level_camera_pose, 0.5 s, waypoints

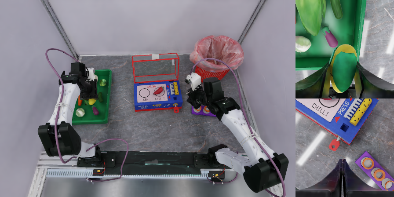R 186 759 421, -47 64 60, 79 0 62, 0. L -311 786 454, 3 92 38, 100 -5 4, 36. Camera 949, -2 87 49, 100 3 0
R547690355453564560579500562000 L422696363503592538600495504036

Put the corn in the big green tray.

L405701359484594530588499548025
